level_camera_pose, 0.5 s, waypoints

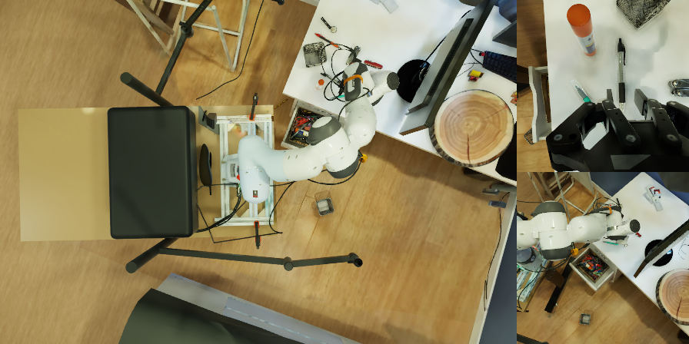R 356 1917 411, -37 91 17, 46 2 89, 37. Camera 1982, -2 100 0, 100 2 0
R589979353463591517546502589037

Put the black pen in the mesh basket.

R590979354462591519545500589037
